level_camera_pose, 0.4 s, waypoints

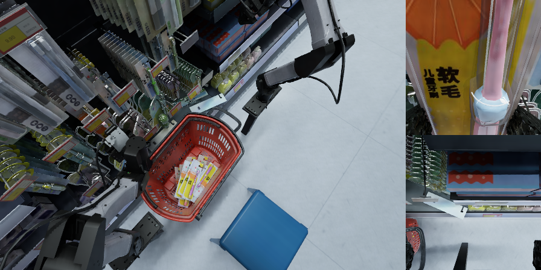R 165 510 659, -36 88 32, 66 0 76, 94. L -325 675 259, -74 21 64, 66 1 75, 57. Camera 1239, 0 93 36, 100 0 0
R541627415464588532566500576094 L419669315426521564566501575057

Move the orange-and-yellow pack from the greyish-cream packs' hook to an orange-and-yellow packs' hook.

L418669317429521567569502573016
